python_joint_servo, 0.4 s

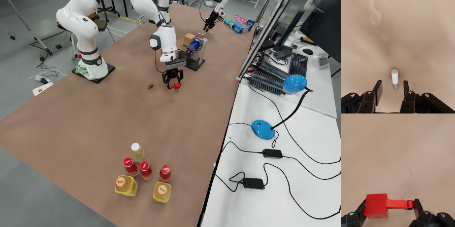R joints 84 51 -64 -128 54 157 27, 586 -433 81, 33 -29 -90, -66 -75 0, 77. L joints -11 28 17 -117 -30 122 -24, 509 515 57, -26 -33 -91, 78 -63 0, 39. Camera 834 -1081 767, -20 53 -83, 89 44 6
right.servo_j([1.463, 0.893, -1.112, -2.235, 0.941, 2.745, 0.470])
right.gripper.move(0.077)
left.servo_j([-0.195, 0.491, 0.295, -2.040, -0.515, 2.133, -0.420])
left.gripper.move(0.039)

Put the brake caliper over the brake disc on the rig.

right.servo_j([1.513, 1.085, -1.189, -2.141, 0.870, 2.573, 0.783])
right.gripper.move(0.056)
left.gripper.move(0.038)
